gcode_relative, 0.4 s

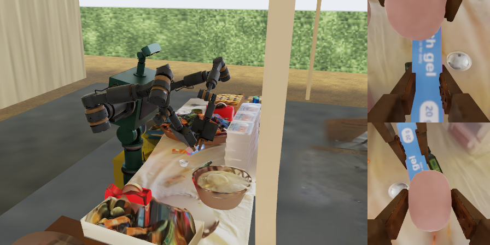R 322 -54 141, 28 43 -86, 81 -58 -3, 37. L 338 2 120, -17 -47 -87, -94 35 0, 18. Camera 865 -1682 906, -32 88 -34, 94 34 0

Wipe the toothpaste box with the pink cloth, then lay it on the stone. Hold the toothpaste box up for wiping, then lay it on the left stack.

T1 G91 G1 X0.0 Y-0.1 Z0.0 A-0.2 B0.3 C0.1 S17.6
T2 G91 G1 X0.0 Y0.0 Z0.0 A0.0 B0.0 C0.0 S2.7
